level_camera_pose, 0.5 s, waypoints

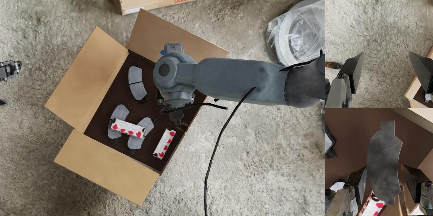R 33 1280 262, 2 100 0, 100 -2 4, 47. L -363 1108 315, 13 88 45, 98 -20 9, 60. Camera 1331, 0 98 19, 100 0 0
R508820315502600500600498504047 L409777329513588545598480509060

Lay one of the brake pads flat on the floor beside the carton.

R511806306500600500600500504028 L409777329514588545598480509060
